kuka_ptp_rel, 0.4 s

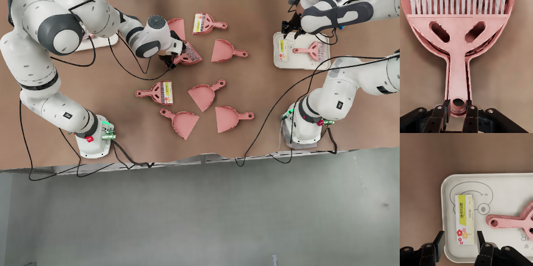R joints -118 22 118 -157 -33 143 37, 382 -487 122, 1 0 -100, -12 -99 0, 50. L joints -35 22 -14 -136 13 157 -2, 320 142 16, 0 0 -100, -85 -53 0, 24. Camera -315 8 1161, 22 -1 -98, -7 -100 -1

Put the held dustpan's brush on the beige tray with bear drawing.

R: PTP_REL {A1 12.41, A2 1.33, A3 -7.77, A4 4.59, A5 5.83, A6 0.42, A7 3.63}
R: GRIP(49.8)
L: GRIP(0.1)
